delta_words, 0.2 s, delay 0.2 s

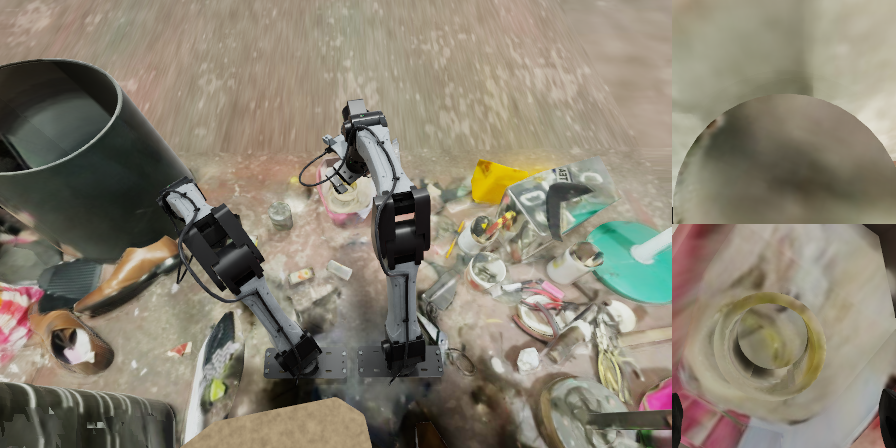R 29 772 571, -13 98 16, 76 -1 65, 98. L -285 861 424, 33 94 3, 7 -5 100, 63. Camera 923, -1 87 49, 100 2 0

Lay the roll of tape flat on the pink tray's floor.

R left 10 down 6 away 4 tipnear 2 ccw 4 tipright 1 L right 21 down 15 near 13 tipnear 4 ccw 4 tipright 11 close 15
